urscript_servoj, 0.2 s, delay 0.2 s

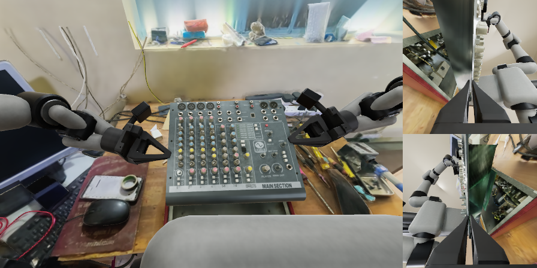R joints -85 75 -93 -99 86 43 -81, 324 -158 152, -23 95 -22, 37 -13 -92, 5. L joints -88 80 -101 -107 91 38 -74, 292 143 138, -17 -96 -22, -36 -15 92, 5. Torso joints 443. Base. Camera 65 62 437, 70 0 -72, 0 -100 0
servoj([-1.4880, 1.3080, -1.6264, -1.7358, 1.5001, 0.7508, -1.4207]) # right
rq_move(241) # right
servoj([-1.5438, 1.3912, -1.7710, -1.8633, 1.5833, 0.6633, -1.2904]) # left
rq_move(241) # left
set_torso([0.443])
set_base([0.000, 0.000, 0.0000])

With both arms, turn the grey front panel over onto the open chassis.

servoj([-1.4561, 1.2144, -1.6501, -1.6650, 1.5469, 0.9679, -1.3494]) # right
rq_move(255) # right
servoj([-1.4537, 1.3477, -1.7113, -1.8401, 1.6656, 0.9053, -1.1640]) # left
rq_move(255) # left
set_base([0.000, 0.000, 0.0001])
